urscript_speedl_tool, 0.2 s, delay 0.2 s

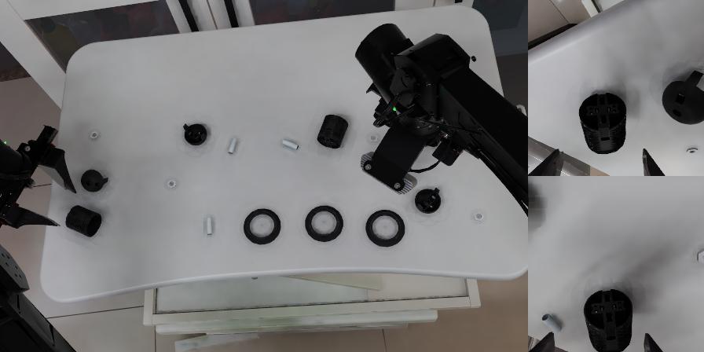R 128 792 410, 20 95 22, -75 0 67, 55. L -409 785 326, 32 94 -14, 41 -1 91, 53. Camera 849, -12 90 41, 99 13 0

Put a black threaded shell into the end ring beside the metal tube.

speedl(in_tool([0.004, 0.003, 0.000, 0.00, 0.00, 0.00]), a=5) # right
rq_move(94) # right
speedl(in_tool([0.000, 0.000, 0.000, 0.00, 0.00, 0.00]), a=5) # left
rq_move(103) # left
